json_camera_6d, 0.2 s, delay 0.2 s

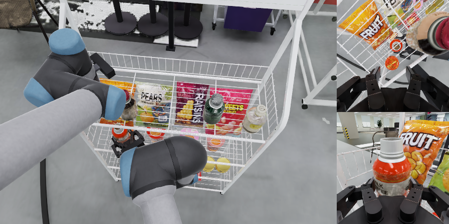R -207 99 1101, -56 -57 60, 81 -52 27, 62. L -243 -31 850, 1 48 88, 68 64 -36, 52. Camera 1071, -1 -47 -88
{"right": {"position": [-0.207, 0.099, 1.101], "rotation": [-0.159, -0.637, -0.755, 0.811, -0.520, 0.268], "gripper": 0.062}, "left": {"position": [-0.243, -0.031, 0.850], "rotation": [0.733, -0.598, 0.323, 0.680, 0.640, -0.357], "gripper": 0.052}}

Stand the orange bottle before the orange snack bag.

{"right": {"position": [-0.209, 0.101, 1.104], "rotation": [-0.156, -0.641, -0.752, 0.807, -0.521, 0.276], "gripper": 0.080}, "left": {"position": [-0.233, -0.049, 0.817], "rotation": [0.894, -0.393, 0.213, 0.447, 0.786, -0.427], "gripper": 0.053}}
